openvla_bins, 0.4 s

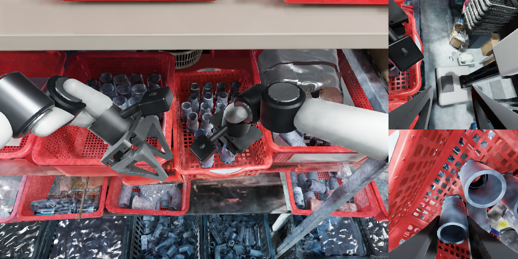R 84 44 644, -2 57 82, -63 -64 44, 33. L -53 61 474, 70 63 34, -12 57 -81, 49. Camera 600, 1 -58 -81

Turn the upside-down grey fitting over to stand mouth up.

128 126 124 128 128 128 136 128 128 128 128 128 128 141
